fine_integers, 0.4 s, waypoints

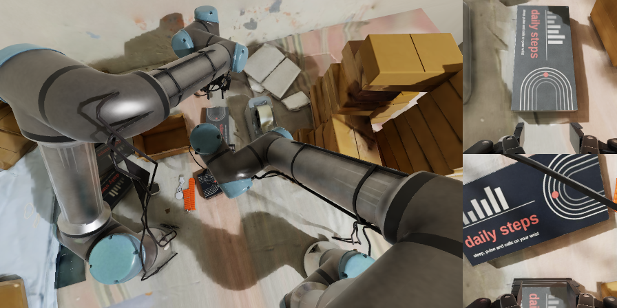R 370 98 55, 29 4 -96, -12 99 0, 56. L 631 130 60, -26 -2 -97, -11 99 1, 56. Camera 81 2 761, 37 5 -93, 7 -100 -3
36957,9833,5481,-1683,28425,266,5614,63082,12953,5969,1659,-28761,42,5641

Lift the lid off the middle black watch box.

37465,10130,5500,-1455,28379,254,5660,63126,12925,5941,1732,-28761,78,5660
